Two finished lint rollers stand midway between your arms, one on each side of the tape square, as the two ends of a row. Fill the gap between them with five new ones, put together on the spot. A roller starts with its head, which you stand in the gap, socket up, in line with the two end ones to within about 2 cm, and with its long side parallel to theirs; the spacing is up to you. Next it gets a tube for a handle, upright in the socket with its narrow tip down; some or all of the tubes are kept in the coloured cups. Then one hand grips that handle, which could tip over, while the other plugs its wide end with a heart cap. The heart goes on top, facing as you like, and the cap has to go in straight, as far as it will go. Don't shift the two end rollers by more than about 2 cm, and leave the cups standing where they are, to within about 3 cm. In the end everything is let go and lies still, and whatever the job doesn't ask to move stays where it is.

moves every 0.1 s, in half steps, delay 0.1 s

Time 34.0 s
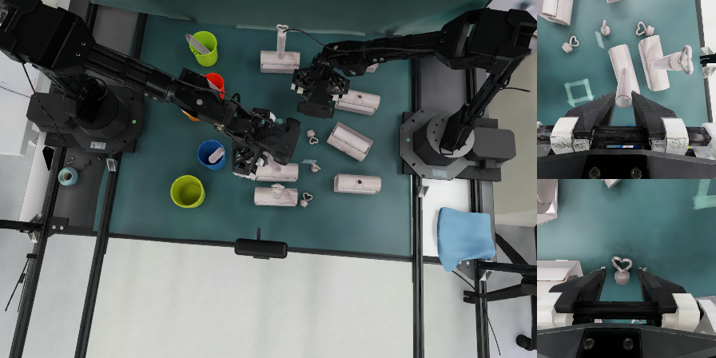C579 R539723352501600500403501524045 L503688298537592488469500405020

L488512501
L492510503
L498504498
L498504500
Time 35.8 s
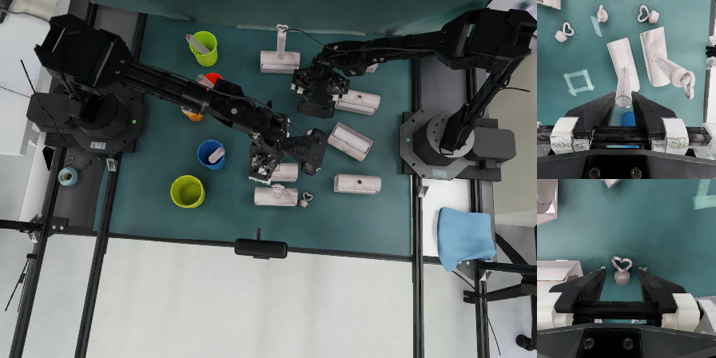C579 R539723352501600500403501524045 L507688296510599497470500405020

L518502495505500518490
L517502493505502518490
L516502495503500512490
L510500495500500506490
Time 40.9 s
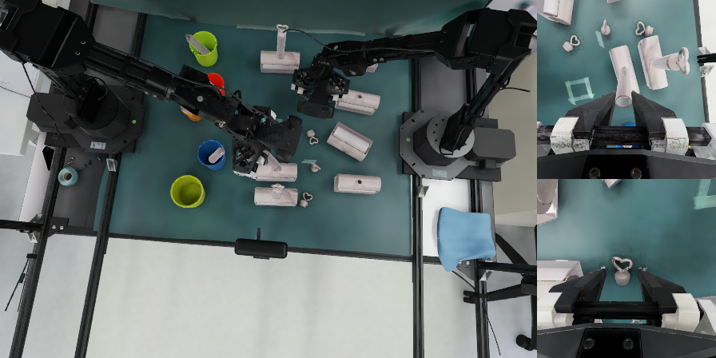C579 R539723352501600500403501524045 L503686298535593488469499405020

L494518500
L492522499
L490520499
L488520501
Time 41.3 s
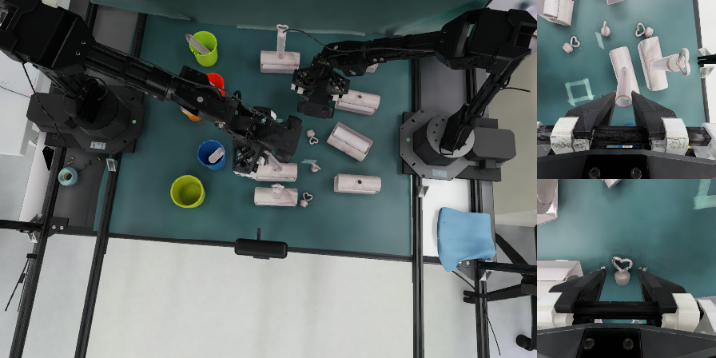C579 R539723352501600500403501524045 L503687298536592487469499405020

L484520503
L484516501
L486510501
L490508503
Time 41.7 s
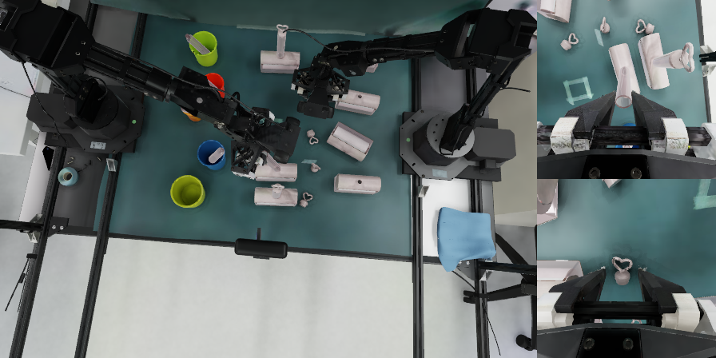C579 R539723352501600500403501524045 L502688298536593488469499405020

L490508499
L492508499
L490510499
L494506500
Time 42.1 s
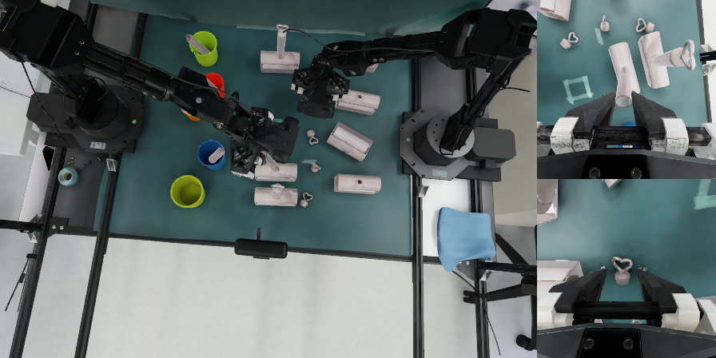C579 R539723352501600500403501524045 L502689298535593488469499405020

L496506500
L498504498
L498504498
hold
hold
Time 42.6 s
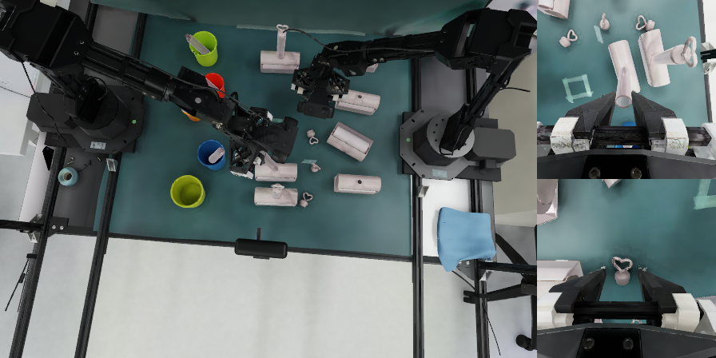C579 R539723352501600500403501524045 L501689298535593488470499405020

hold
L508500495505502512490
L518498495508502521490
L525498490510500529490
L527500490510500531490
L520500494508500519490
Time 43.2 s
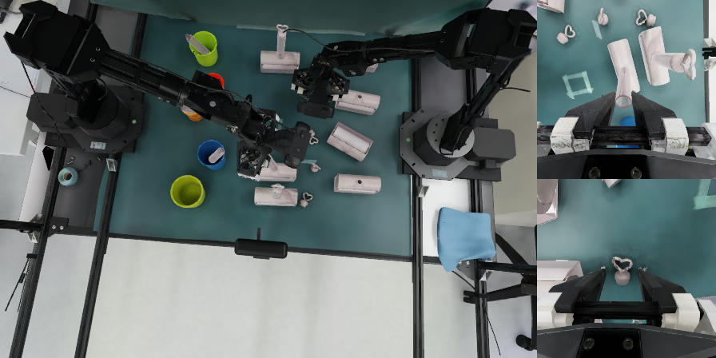C579 R539723352501600500403501524045 L504688297520598493469499405020

L518498495505500518490
L517500493505500518490
L519500492505500518490
L519500492505500518490
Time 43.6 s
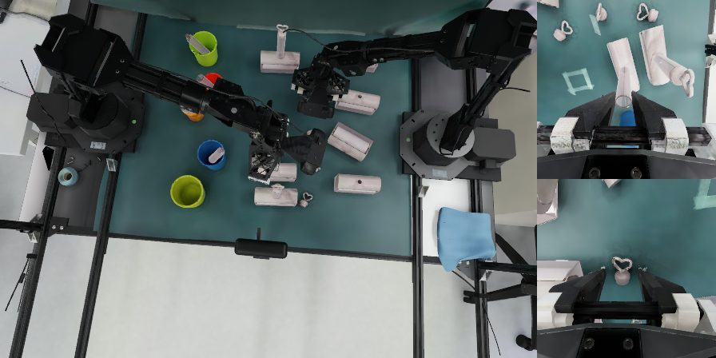C579 R539723352501600500403501524045 L507688296510599496469499405020

L518500495505500518490
L517500493505502518490
L516498495503500512490
L508498495500500506490
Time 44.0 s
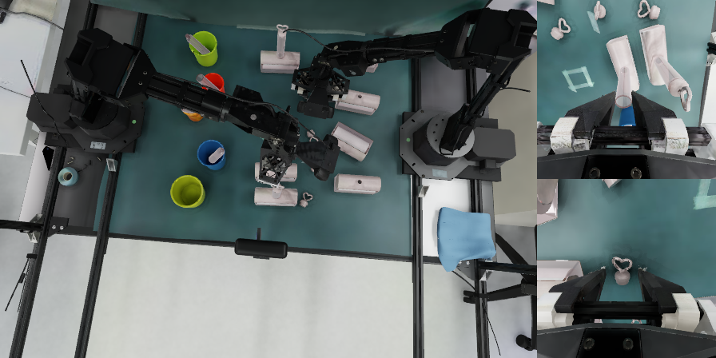C579 R539723352501600500403501524045 L509688295500600500469499405020

L504500498
L504500500
L504498500
L504498500
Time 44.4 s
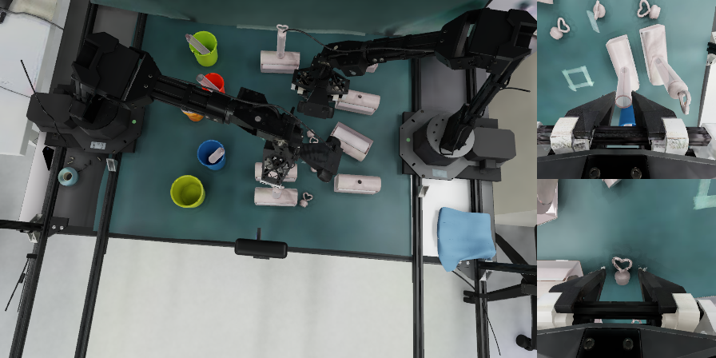C579 R539723352501600500403501524045 L510688295499600500469499405020

hold
hold
hold
hold
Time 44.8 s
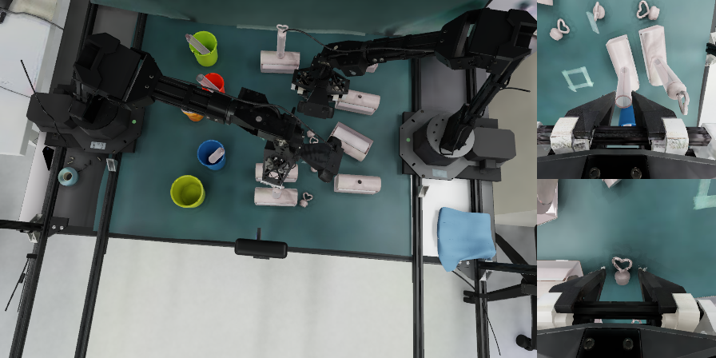C579 R539723352501600500403501524045 L510688295499600499469499405020

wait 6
R500500498500500500460 L500502500500500500517
R498500500500500502460 L500500498500502500517
R500500498500500500469 L500500500500500500514
R502500500500500500481
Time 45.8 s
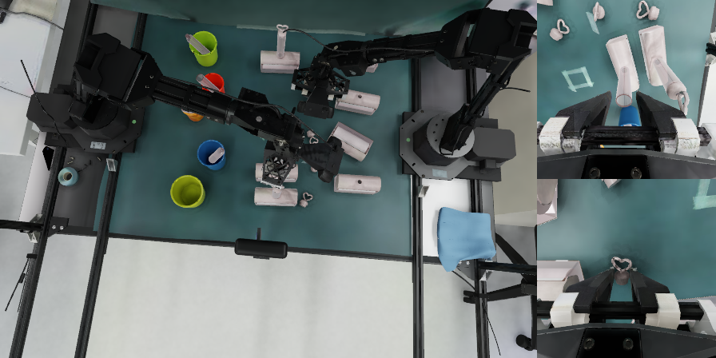C579 R539723352501600500403501524020 L510688295499600499469499405035

R500500500500500500481
R500500500500500500481
hold
R502470498500502502490 L500502500497500488500
R498440498502504502490 L500502498494500478500
R496424498502506504490 L500492500492500473500
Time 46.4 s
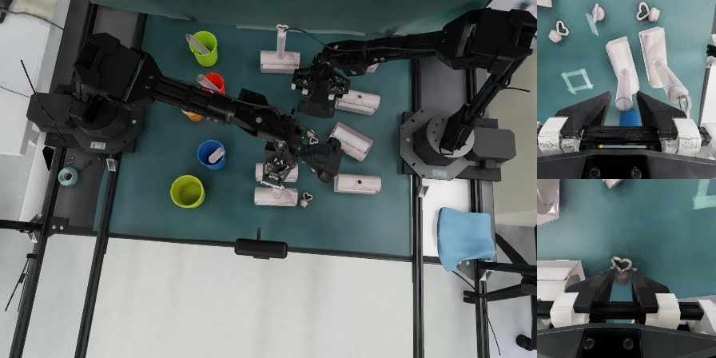C579 R540720352501600500403501525020 L510691295503600498469499405035

R481432491509516513490 L500482500489500465500
R470444480514524521490 L500484500487500459500
R464452471514528527490 L498488502487500455500
R467460466512528529490 L498488502484500453500
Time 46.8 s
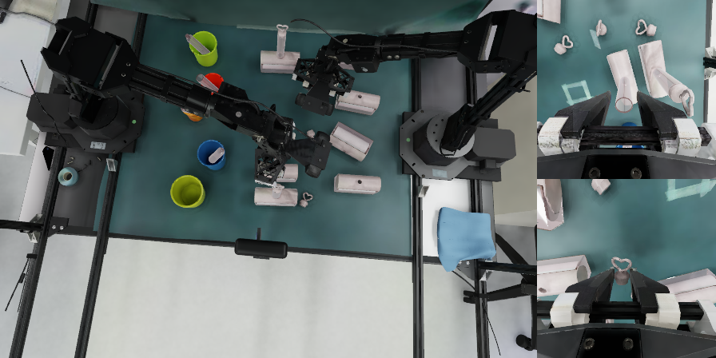C579 R536710350492600506408490539020 L511691295524597491469499405035

R469462464508530531490 L498490500484500453500
R469462462507530534490 L500490502486500453500
R471460458505528534490 L498494500487500455500
R471458456501526536490 L500496500487500455500
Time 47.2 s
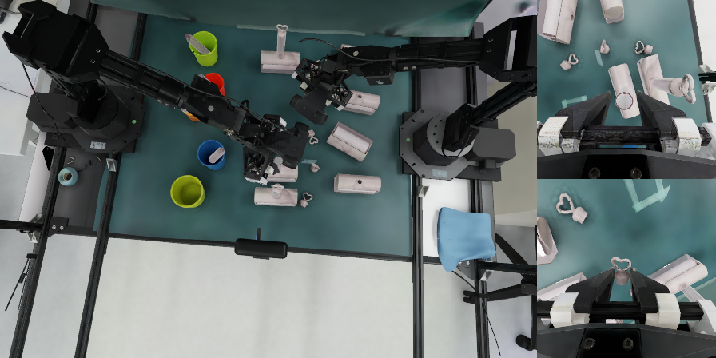C579 R531704344476596514422472557020 L511691295549585483469499405035

R472458454497524536490 L498496500485500455500
R474456452493526539490 L498498500485500455500
R478456450489524537490 L498498500485500455500
R478456448487522537490 L498498500487500455500
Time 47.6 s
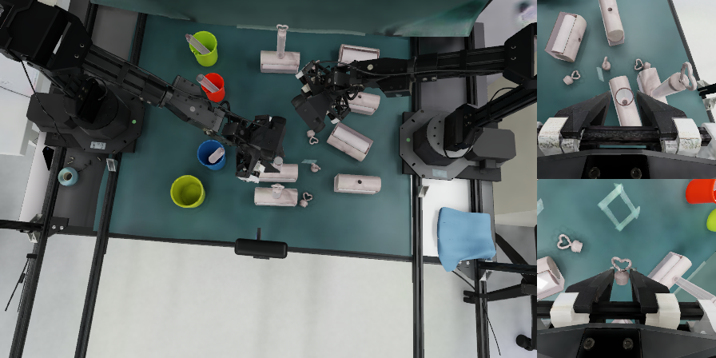C579 R527697337458589516442460570020 L511692295570568476469499405035

R482456443485520537490 L498498500485500455500
R481456441483518537490 L496500502487498455500
R485454441479516538490 L498500502487498455500
R487456439475514536490 L498508502487500457500
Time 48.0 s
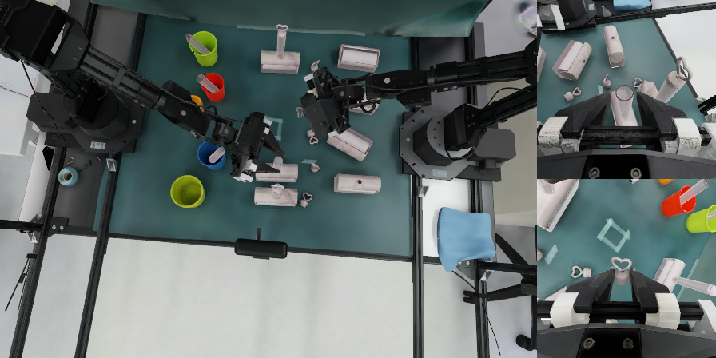C579 R525689328441580514462458582020 L512691295586543472470499405035

R489456439473512534490 L496518500487500459500
R487458435470510532490 L496518500487500459500
R479466433468508531490 L494514502492500475500
R471470432466506531490 L492514503497500490500
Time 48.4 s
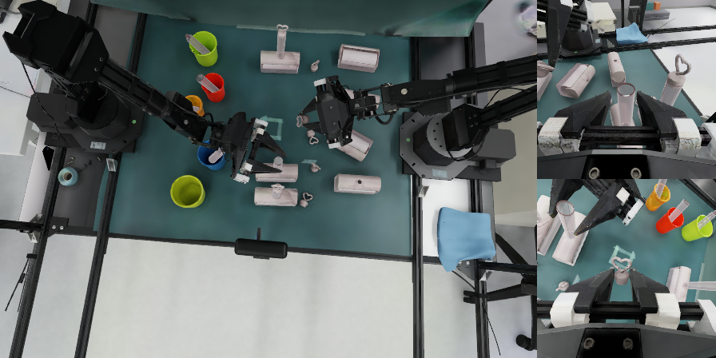C579 R523682318427569506478468592020 L513692295594518470470500405035

R470474428464502527490 L492514501
R470474422462498525490 L492516503
R474480420461496521490 L492518501
R476486424463496517490 L492516501
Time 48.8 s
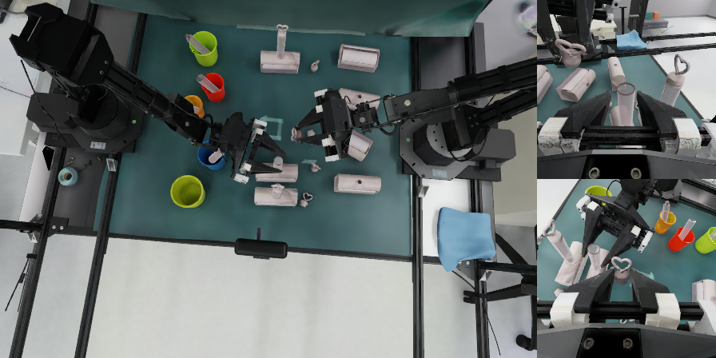C579 R518677306417556494485489598020 L513692295594517470470500405035

R484494443475496510490 L494510500
R475502462486496505490 L496506500
R468506474494496502490 L498506500
R462504479
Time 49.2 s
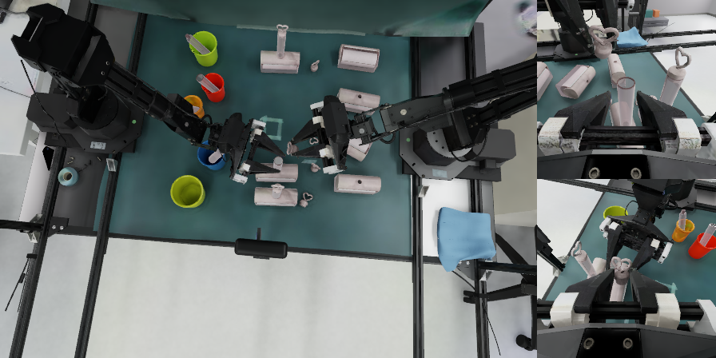C579 R515677300416553487484500599020 L512693295594518470470500405035

R462496479496498504490
R466496480496498504490
R470494480498498506490
R475494482498496506490
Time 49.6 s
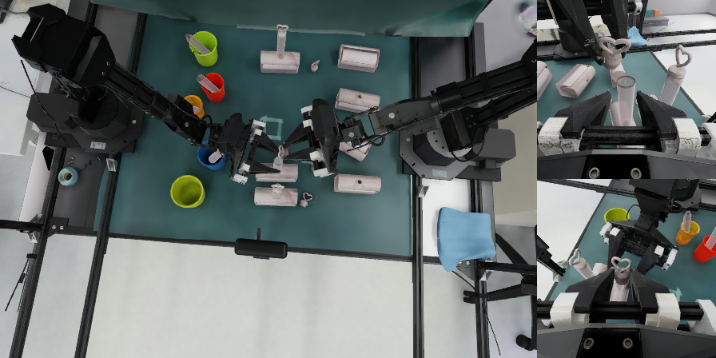C579 R511678298416552486484501599020 L512693295594518470470500405035

R475492482498498506490
R475492482
R479492484
R483492483
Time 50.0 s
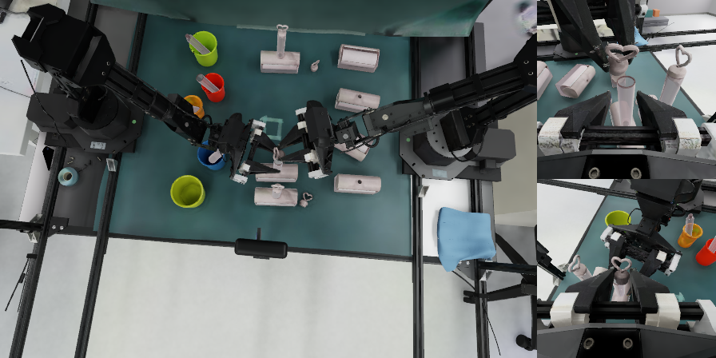C579 R508679297416552485484502599020 L512693295594518470470500405035

R489492485
R491494487
R491492487
R491492487
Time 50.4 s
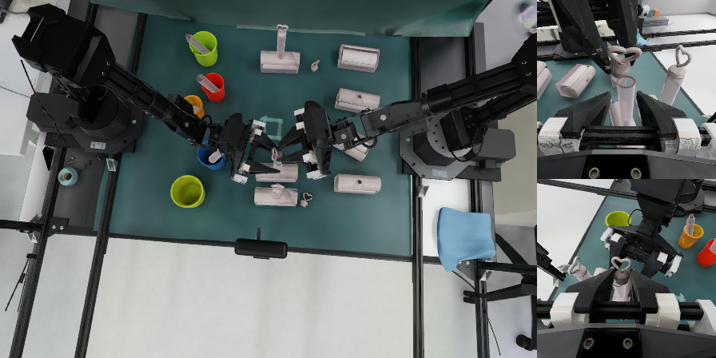C579 R508678297416552485483502599020 L512693295594518470470500405035

R493494490
R496496494
R496496498
hold
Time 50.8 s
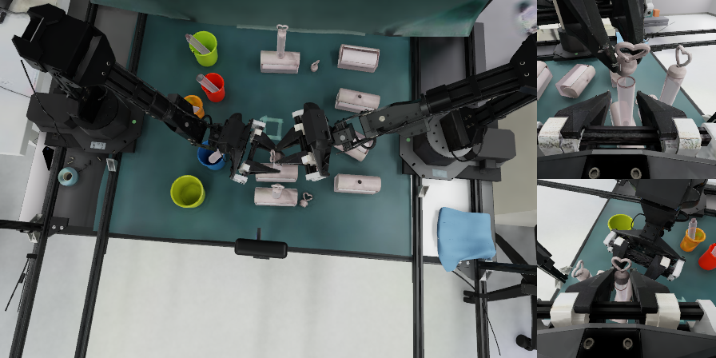C579 R507678296415551484482502598020 L512693295594518470470500405035

hold
hold
hold
R500500502500500500490 L498500496500502500465
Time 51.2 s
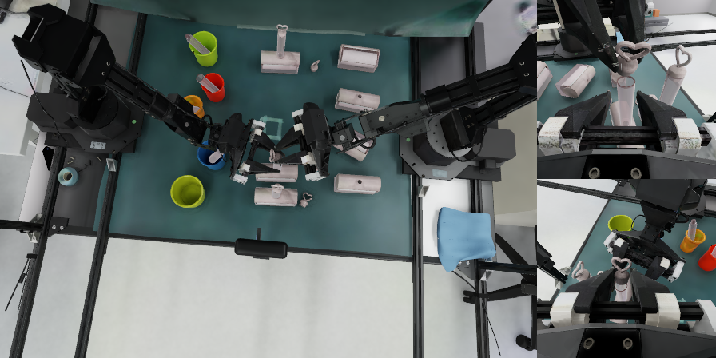C579 R507678296415550484482502598020 L512694295594518470470500405035

L498498494500502500465
L498498494500502500479
L498498494498502500484
L498498494498502500484
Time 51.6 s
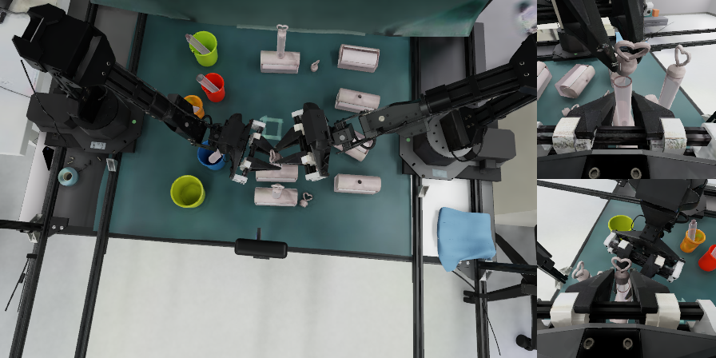C579 R507677296415550483482502598020 L512694295593518469469500405017

L500498498500500500484
hold
L498498496
hold
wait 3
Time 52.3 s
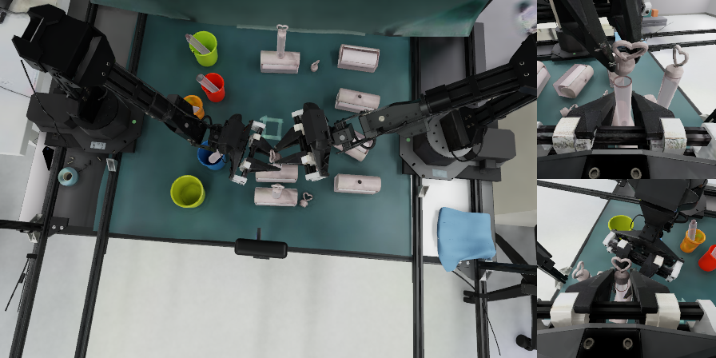C579 R507678296415550483482502598020 L512694294593518469469500405017

hold
R504500500
R508500501
R512500501
R516500501502500502490
R512508499
R508518499
R504520500
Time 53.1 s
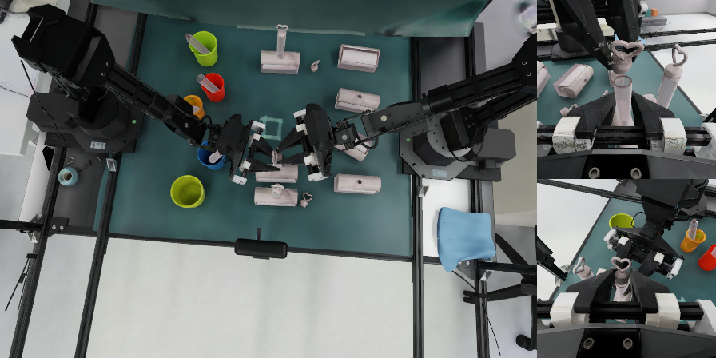C579 R508678295415550482480500598020 L512694294593518469469500405017

R502520502
R502522502496504496490
R502522502496504496490
R504524500
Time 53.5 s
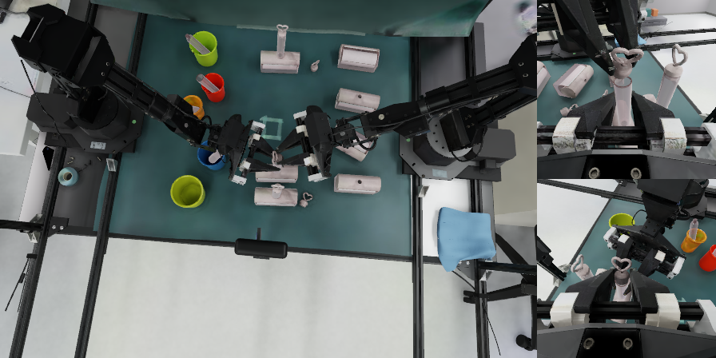C579 R508680296415549483481501598020 L511694294593519469469500405017

R502520500
R500516500
R500512498
R500512498
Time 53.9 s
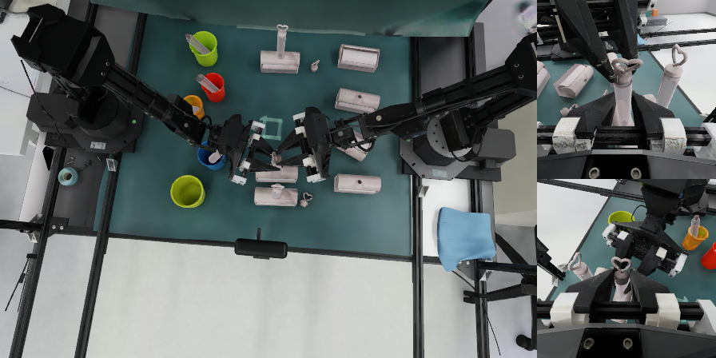C579 R507682296415549483481501598020 L511694294593519469469500405017

R500510500
R500508498
R500508498
R500506498
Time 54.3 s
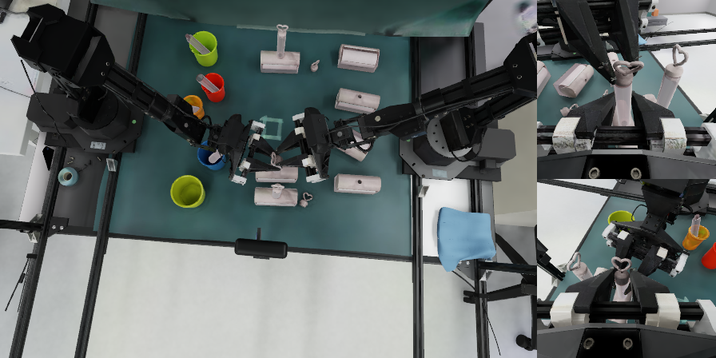C579 R507682296415549483481501598020 L511694294593519469469500405017

R500506498
R500508498
R500508498
R500506498
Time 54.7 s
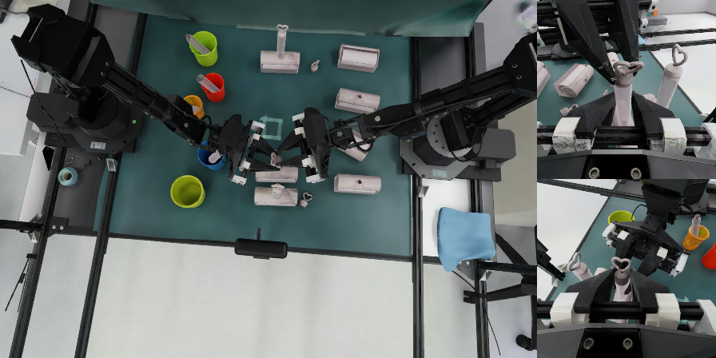C579 R507682295415549483481501598020 L511694294593519469469500405017

R502506500
R502506500
R502506500
R500504500
R502504500
R502504500
R502504500
R502504500
hold
R502504500
R502504500
R502504500499500510490
R502502500496500520490
R504504502496500526490
R506504502494500527490
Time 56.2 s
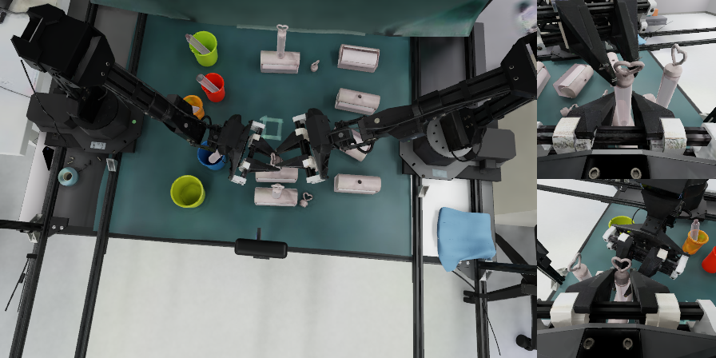C579 R507682295410540482481501598020 L511694294593519469468500405017

R508502501494500527490
R506502504494500527490
R508502501494502531490
R508502503493502535490
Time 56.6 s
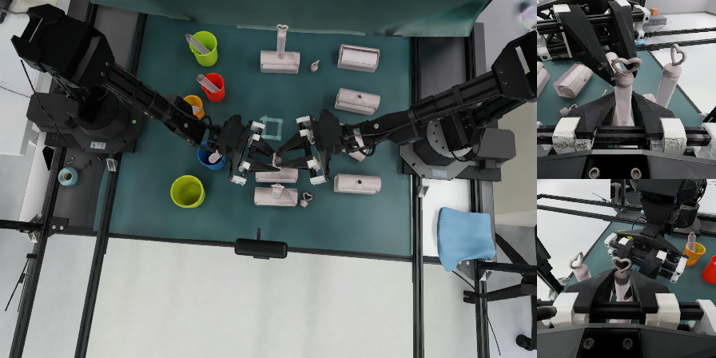C579 R507682295405524481481501598020 L511694294593519469468500405017

R508502503491500537490
R510502503493500537490
R508500503494500525490
R508500503497500510490
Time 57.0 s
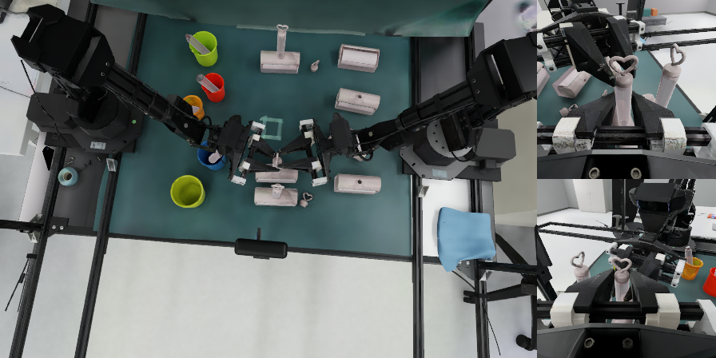C579 R508682295402503480480501598020 L511694294593519469468500405017

R506500504
R506500502
R506502502
R506500502
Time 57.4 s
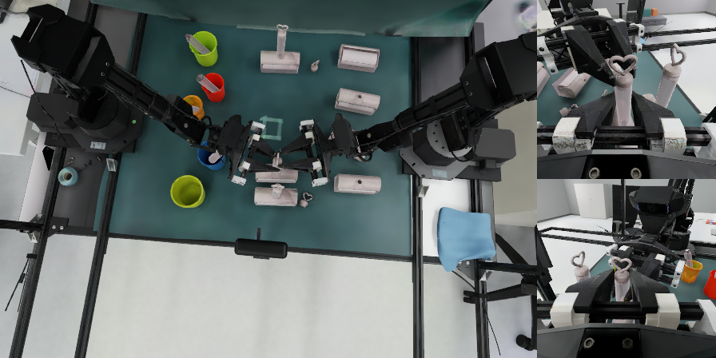C579 R508682295402502480480501598020 L511694294593519469468500405017

R504500502
R504498502
hold
hold
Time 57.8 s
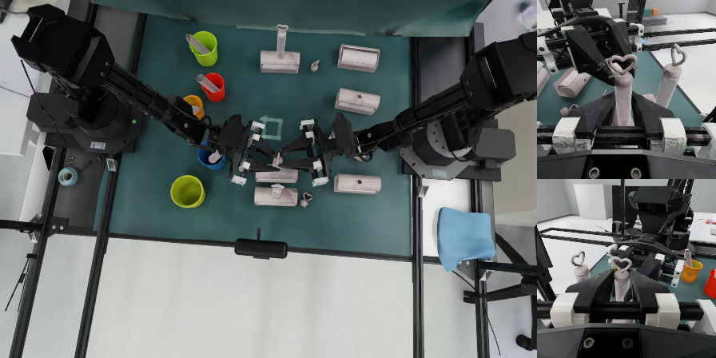C579 R508682296402502481481502598020 L511694294593519469469500405017

hold
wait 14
R500500498500500500516
R500500498500500500516
R500500498500500502514
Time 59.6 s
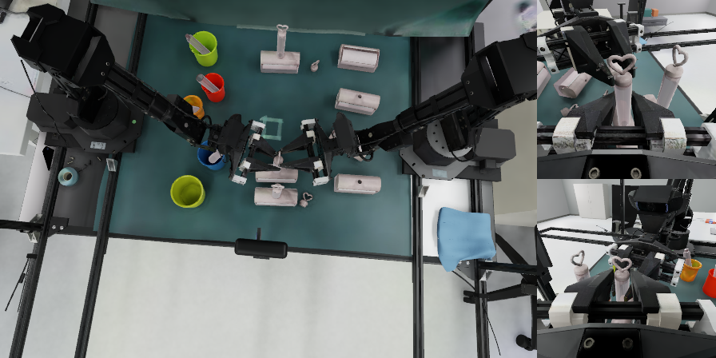C579 R510683295402503480480502598033 L512693294593518469469500405017

R494492506
R493494511
R495498508
R495498508
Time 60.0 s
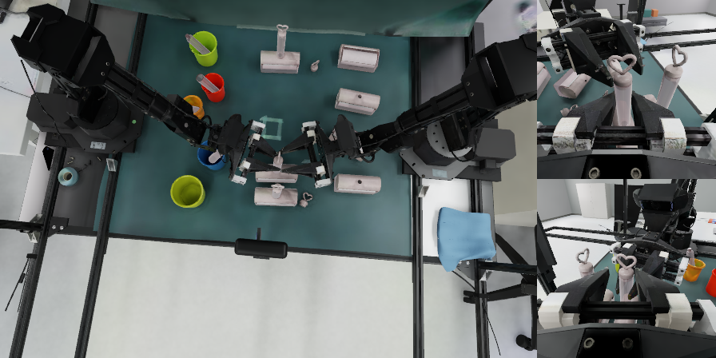C579 R510683294402502479479502598035 L512693294593518469469500405017

R494496506
R494496504
R496496504
R498496500
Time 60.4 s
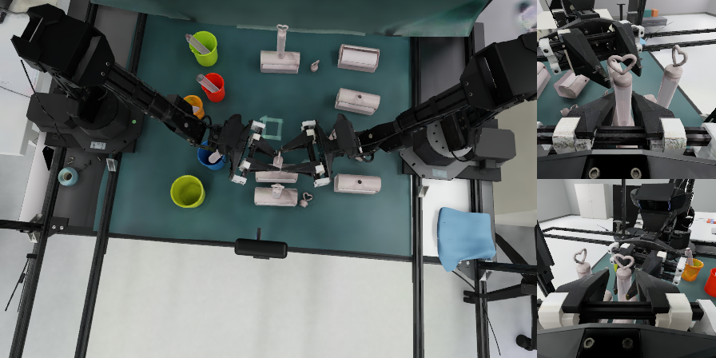C579 R509683295402502480480502598035 L512693294593518469469500405017

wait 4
L500502500498500500524
L500502498500500500524
L500502500500500500519
hold
